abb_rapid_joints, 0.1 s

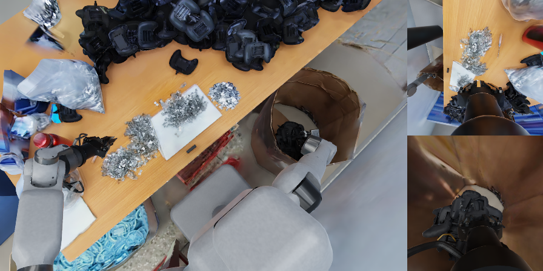R joints -62 47 -81 21 147 15 -25, 38 -652 262, 32 -20 -93, -52 -86 1, 30. L joints 110 47 -67 -90 92 -24 -47, 530 120 912, 13 -56 -82, 93 35 -10, 11. Camera 173 -7 1906, 15 -13 -98, -65 -76 0
T_ROB_R: MoveAbsJ [-61.8,46.6,-81.0,21.3,147.4,15.4,-25.0], vmax, fine, tool0;
T_ROB_R: g_MoveTo 30.4;
T_ROB_L: MoveAbsJ [110.1,47.3,-67.3,-89.6,92.4,-24.2,-46.5], vmax, fine, tool0;
T_ROB_L: g_MoveTo 10.9;

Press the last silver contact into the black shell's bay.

T_ROB_R: MoveAbsJ [-62.2,47.4,-80.8,19.8,147.7,14.8,-25.7], vmax, fine, tool0;
T_ROB_R: g_MoveTo 20.7;
T_ROB_L: g_MoveTo 12.3;
